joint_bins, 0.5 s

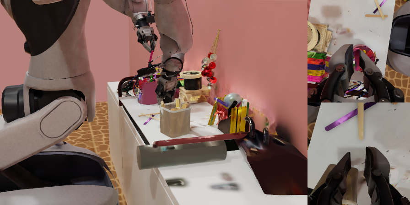R joints 11 -84 -62 -84 -31 -34 3, 370 -55 74, -15 23 -96, 84 54 0, 20. L joints 7 -18 18 -103 32 -42 -11, 389 217 236, 14 -67 -73, -98 -19 -1, 7. Camera 49 -1295 466, 22 93 -29, 97 -23 0

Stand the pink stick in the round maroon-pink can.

115 123 128 140 126 130 127 43 152 152 132 122 136 162 190 7
